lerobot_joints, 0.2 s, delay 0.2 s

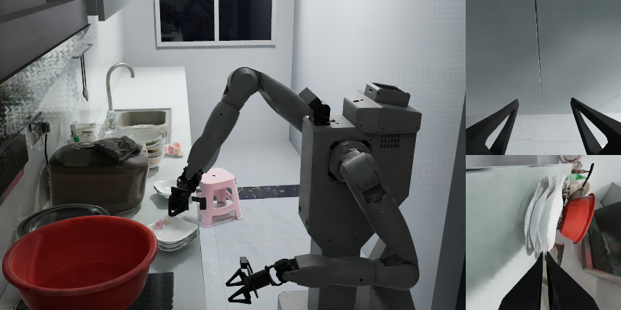R joints 51 -177 -21 96 -29 15 -39, 653 121 68, 37 87 -32, 1 34 94, 6. L joints -30 5 2 -125 4 26 -1, 454 241 -188, 93 -1 -37, -1 -100 -1, 89. Torso joints -555. Camera 601 1793 902, -9 -93 -34, -99 10 0
{"right_j1.pos": 50.9, "right_j2.pos": -177.5, "right_j3.pos": -21.2, "right_j4.pos": 96.4, "right_j5.pos": -29.4, "right_j6.pos": 14.5, "right_j7.pos": -38.7, "right_grip.pos": 6, "left_j1.pos": -29.8, "left_j2.pos": 4.6, "left_j3.pos": 1.7, "left_j4.pos": -124.7, "left_j5.pos": 4.4, "left_j6.pos": 26.5, "left_j7.pos": -0.5, "left_grip.pos": 99, "t1.pos": -555.0}

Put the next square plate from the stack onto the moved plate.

{"right_j1.pos": 50.9, "right_j2.pos": -177.7, "right_j3.pos": -21.0, "right_j4.pos": 96.3, "right_j5.pos": -29.7, "right_j6.pos": 14.8, "right_j7.pos": -38.6, "right_grip.pos": 23, "left_j1.pos": -29.8, "left_j2.pos": 4.6, "left_j3.pos": 1.7, "left_j4.pos": -124.7, "left_j5.pos": 4.4, "left_j6.pos": 26.5, "left_j7.pos": -0.5, "left_grip.pos": 99, "t1.pos": -555.0}
